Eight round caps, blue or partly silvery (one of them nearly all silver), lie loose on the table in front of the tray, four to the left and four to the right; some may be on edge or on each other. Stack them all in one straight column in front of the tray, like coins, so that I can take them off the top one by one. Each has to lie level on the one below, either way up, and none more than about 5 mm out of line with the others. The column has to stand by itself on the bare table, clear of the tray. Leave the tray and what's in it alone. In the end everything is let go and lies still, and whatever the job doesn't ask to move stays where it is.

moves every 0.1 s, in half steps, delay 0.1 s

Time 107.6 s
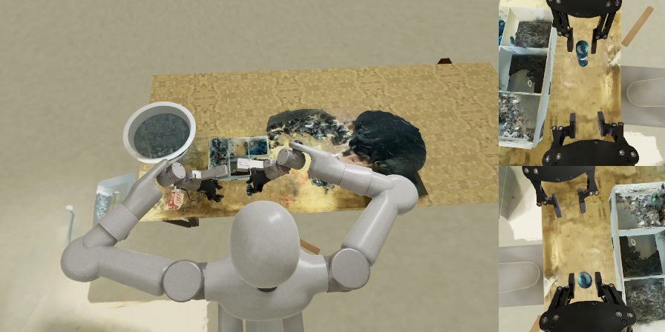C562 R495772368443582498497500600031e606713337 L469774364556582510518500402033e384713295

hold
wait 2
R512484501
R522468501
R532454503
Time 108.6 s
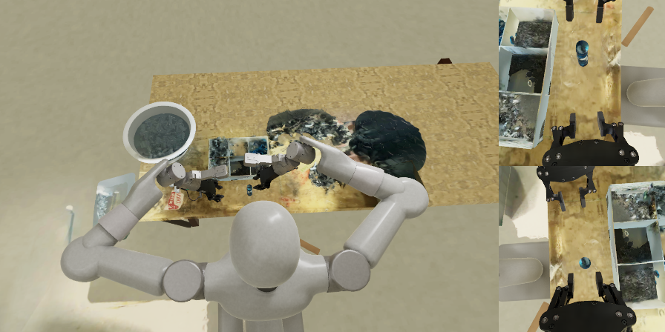C562 R503762368444583497496501600033e610709333 L469774364556582510518500402033e384713295

R506486504
hold
hold
hold
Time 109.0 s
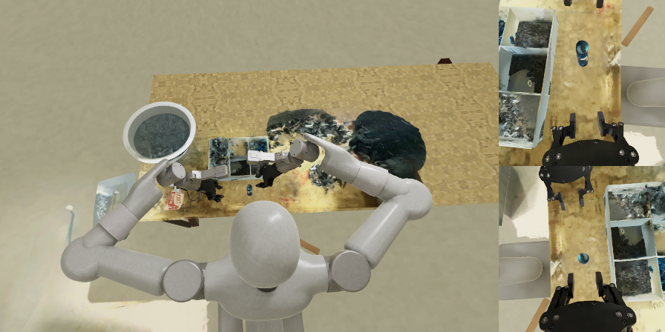C562 R504759369444582498497500600033e612707331 L469774364556582510518500402033e384713295

hold
hold
hold
hold
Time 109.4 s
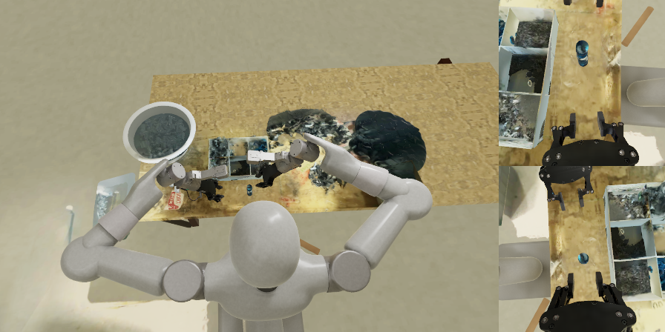C562 R504759369444582498497500600033e612707331 L469774364556582510518500402033e384713295

hold
hold
hold
hold
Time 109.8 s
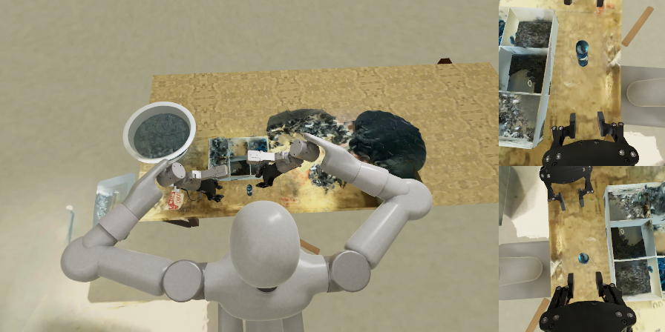C562 R504759369443582498497500600033e612707331 L469774364556582510518500402033e384713295

hold
hold
hold
hold
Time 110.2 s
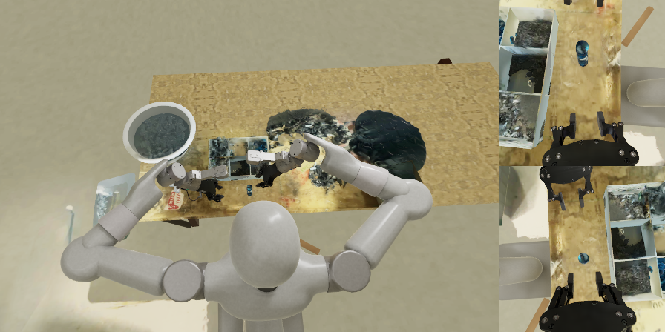C562 R504759369443582498497500600033e612707331 L469774364556582510518500402033e384713295

done
